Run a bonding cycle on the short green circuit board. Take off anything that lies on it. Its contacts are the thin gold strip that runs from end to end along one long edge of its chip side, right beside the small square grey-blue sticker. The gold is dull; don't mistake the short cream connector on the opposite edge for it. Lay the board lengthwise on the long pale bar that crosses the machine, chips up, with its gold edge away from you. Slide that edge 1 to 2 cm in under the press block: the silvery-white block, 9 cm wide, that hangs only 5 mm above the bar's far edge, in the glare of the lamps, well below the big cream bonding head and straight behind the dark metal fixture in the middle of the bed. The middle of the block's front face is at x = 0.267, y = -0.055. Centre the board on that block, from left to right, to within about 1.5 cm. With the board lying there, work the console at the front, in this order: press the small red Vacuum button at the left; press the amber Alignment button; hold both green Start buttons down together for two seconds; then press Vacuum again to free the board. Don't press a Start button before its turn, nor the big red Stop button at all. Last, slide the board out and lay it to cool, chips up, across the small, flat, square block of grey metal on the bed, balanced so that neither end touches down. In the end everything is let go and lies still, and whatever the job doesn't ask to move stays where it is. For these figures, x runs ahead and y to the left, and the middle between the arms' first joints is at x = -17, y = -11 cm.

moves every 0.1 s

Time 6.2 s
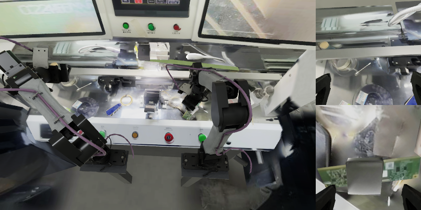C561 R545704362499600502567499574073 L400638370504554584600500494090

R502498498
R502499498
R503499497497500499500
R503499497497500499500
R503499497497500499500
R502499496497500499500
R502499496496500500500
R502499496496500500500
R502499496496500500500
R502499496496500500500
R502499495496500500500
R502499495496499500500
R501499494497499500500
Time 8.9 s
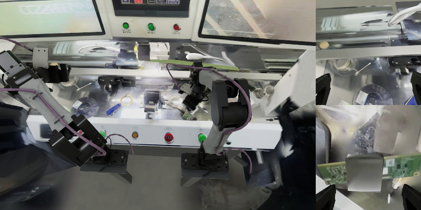C561 R545704362500600499567501574073 L400638370504554584600500494090

R497517497500504500500
R497521496500505500500
R497520495500504500500 L515503497497502496476
R497517497501503500500 L529507493495505493476
R497514499 L541510489492506490487
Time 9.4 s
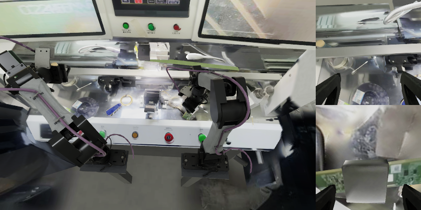C561 R545709361500600499569501572073 L403639370508556582600497492067

R497511499 L536508490494505491500
R497509498 L538511488492505490500
R497507497 L539514487490504489500
R497506497 L546516486488506488500
R497506496 L536513487491504491500
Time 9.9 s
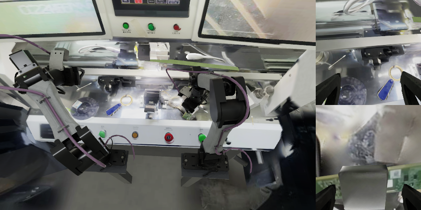C561 R545711361500600500570500572072 L418641366521562576598487484066

R498505496500501500466 L535513486490503492500
R499504497500501500466 L537514486489503492500
R499503497500501500482 L544515486487504491500
R499503497500501500492 L532513487490502493500
R499503497500501500492 L531514486489501494500
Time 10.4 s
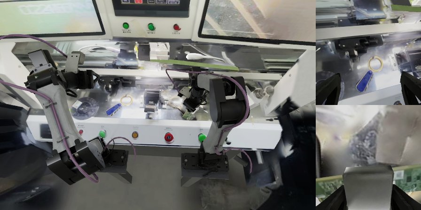C561 R545711361500600500570500572046 L433644362531567567595478478066

R499503497500501500492 L533514486488501494500
R499503497 L542515485487503494500
R499503497 L530512488489500496500
R499503497 L528513487489499497500
R499503497 L530513488489499498500
